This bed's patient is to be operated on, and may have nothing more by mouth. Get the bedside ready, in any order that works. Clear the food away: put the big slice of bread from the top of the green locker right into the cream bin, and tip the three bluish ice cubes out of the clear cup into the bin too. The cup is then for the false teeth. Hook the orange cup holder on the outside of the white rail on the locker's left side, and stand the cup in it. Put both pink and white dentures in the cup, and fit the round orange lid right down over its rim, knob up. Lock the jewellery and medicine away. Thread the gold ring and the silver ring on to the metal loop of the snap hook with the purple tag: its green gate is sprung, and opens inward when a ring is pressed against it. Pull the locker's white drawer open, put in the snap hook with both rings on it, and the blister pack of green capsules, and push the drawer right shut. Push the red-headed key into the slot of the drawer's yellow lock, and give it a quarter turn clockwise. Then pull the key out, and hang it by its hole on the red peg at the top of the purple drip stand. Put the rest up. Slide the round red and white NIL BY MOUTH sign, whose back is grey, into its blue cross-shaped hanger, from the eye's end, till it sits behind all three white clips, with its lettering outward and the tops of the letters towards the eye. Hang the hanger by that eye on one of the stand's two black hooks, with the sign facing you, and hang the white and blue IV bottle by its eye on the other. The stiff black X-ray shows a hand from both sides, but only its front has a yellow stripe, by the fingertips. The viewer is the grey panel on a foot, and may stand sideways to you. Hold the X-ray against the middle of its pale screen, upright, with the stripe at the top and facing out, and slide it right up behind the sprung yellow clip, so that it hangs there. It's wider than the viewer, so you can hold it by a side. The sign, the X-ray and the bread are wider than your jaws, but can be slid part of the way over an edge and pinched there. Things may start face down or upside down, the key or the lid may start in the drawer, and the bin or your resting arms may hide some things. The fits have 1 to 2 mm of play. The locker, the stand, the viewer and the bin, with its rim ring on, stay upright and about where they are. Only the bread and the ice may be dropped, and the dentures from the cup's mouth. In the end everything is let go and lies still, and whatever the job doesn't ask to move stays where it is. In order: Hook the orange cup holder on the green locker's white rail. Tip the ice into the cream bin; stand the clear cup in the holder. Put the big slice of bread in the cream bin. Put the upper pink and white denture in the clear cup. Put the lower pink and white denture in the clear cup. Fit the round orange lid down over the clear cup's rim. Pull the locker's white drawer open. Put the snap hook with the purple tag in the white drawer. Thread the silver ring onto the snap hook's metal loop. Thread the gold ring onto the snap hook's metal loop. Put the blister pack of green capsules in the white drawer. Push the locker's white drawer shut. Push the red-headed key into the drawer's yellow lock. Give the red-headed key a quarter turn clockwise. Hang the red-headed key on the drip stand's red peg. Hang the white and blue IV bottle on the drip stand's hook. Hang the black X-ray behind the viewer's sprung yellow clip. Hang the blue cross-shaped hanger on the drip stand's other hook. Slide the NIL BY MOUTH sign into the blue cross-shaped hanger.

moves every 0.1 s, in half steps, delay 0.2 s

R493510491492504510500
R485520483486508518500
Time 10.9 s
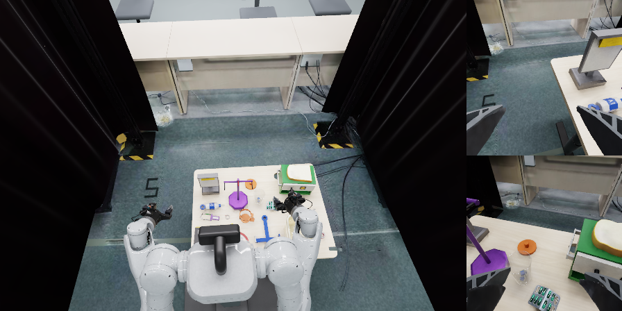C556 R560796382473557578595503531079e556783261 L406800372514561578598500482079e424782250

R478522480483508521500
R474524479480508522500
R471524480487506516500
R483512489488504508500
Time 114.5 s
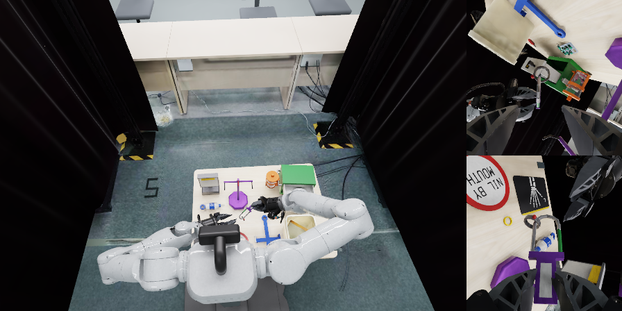C556 R521807371419557512446418521021e603709320 L496809357589525539454551573046e379759291

L500534483445480515500
L498536495442476516500
L502532507445476515500
L501532513445478515500
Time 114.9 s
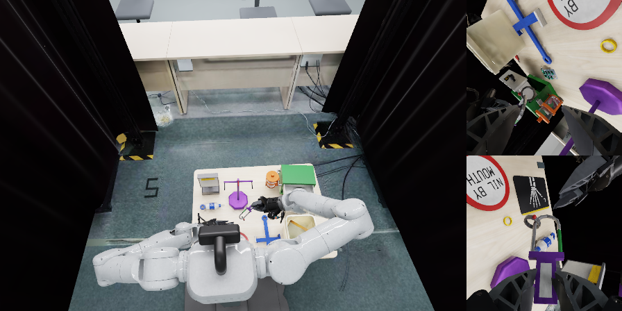C556 R521807371419557512446418521021e603709320 L493818354577551537437568538046e379758291

L498532521445476515500
L496534526444476517500e548548536
L498536527442476516500e556550544
L499534530445474515500
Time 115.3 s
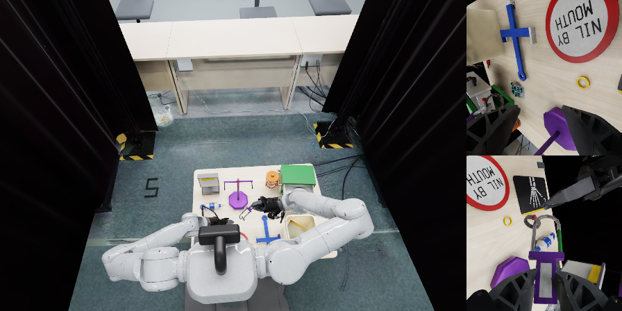C556 R521807371419557512446418521021e603709320 L492827356563574521425566494046e386765297

L495538530444474517500
L495538530444474517500
L494538532444474517500
L495538528441474518500
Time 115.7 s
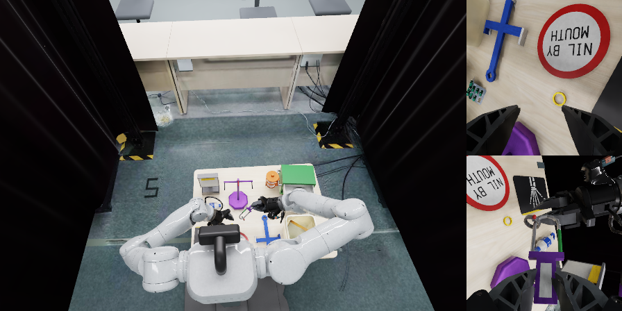C556 R521807371419557512446418521021e603709320 L491835360551586497423545455046e399773309

L495538528444474517500
L496536526448476516500
L494528521461482512500e547478561
L496518516473488509500e530472550
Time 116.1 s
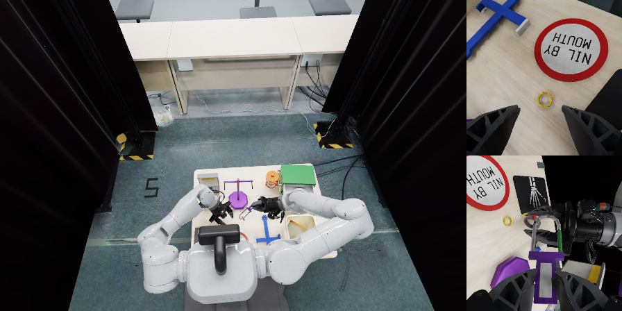C556 R521807371419557512446418521021e603709320 L490843364544584469429511430046e412774321

L492512510488494508500
L499504502
hold
hold
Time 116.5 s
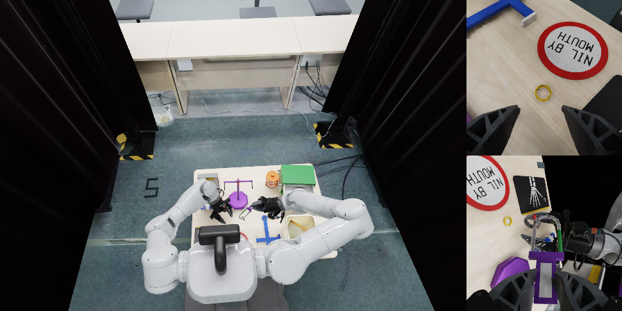C556 R521807371419557512446418521021e603709320 L489845366542582462433500425046e417771328

hold
L511516489
L518532477
L521542469
L519540473e507502503
L514528482e503494508
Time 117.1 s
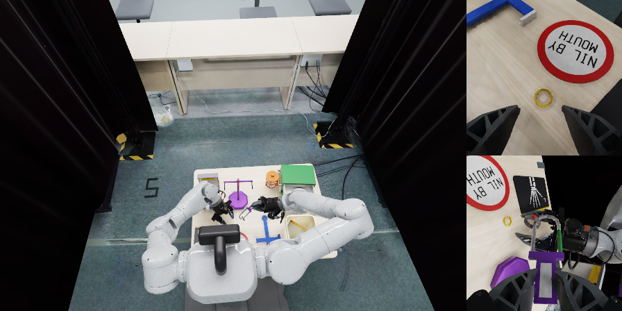C556 R521807371419557512446418521021e603709320 L492850363543582462434500425046e418772327

L502520490
L501508498
hold
hold
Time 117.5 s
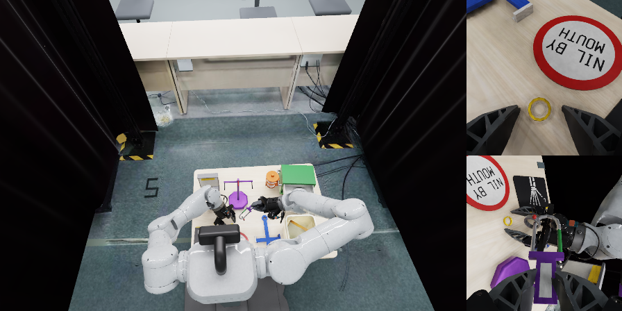C556 R521807371419557512446418521021e603709320 L494854360542582462434499425046e419772328

hold
L503500499501502498460
L501500498501502498460
L500502500500500500468
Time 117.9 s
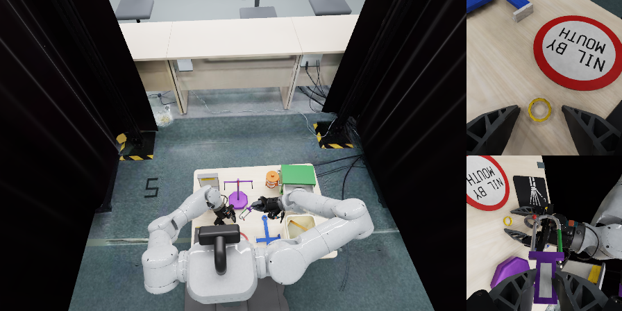C556 R521807371419557512446418521021e603709320 L494854360543582462433500426032e419772328

L500502500500500500475
L500500500500500500475
L500500500500500500475
hold
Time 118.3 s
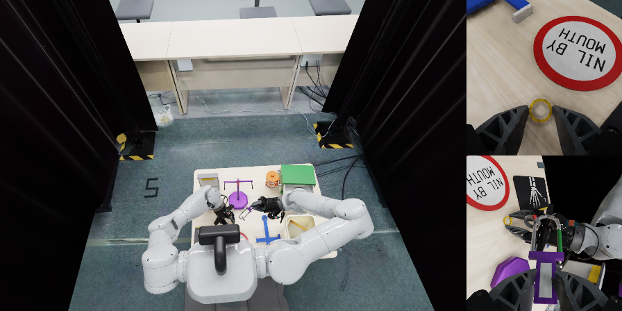C556 R521807371419557512446418521021e603709320 L494854360543582462433500426025e418772328

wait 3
L500476500
L500450500
L501440509515506495490
L501442513530514490490
L503444514545522485490e433472489
L504444517554528483490e430472481
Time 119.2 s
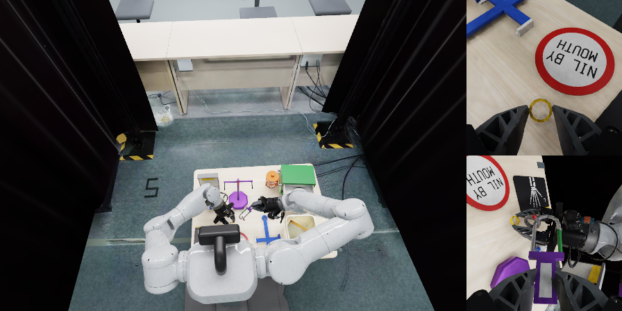C556 R521807371419557512446418521021e603709320 L494846361543583466431506428025e414770327

L501448513558530484490
L506446513557530482490
L505446509555530481490
L504446510555528481490
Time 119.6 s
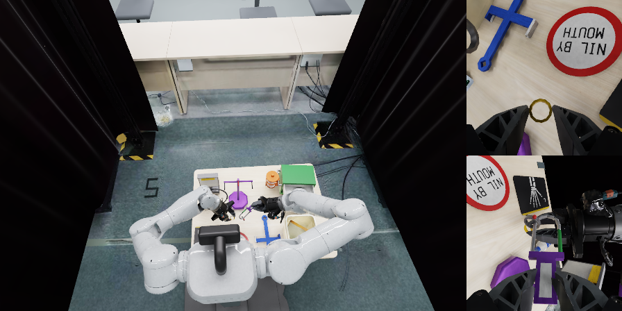C556 R521807371419557512446418521021e603709320 L495833366551586495421544457025e400765322

L503448508556528483490
L503450508556528483490
L503450508554530483490
L501450509554528483490
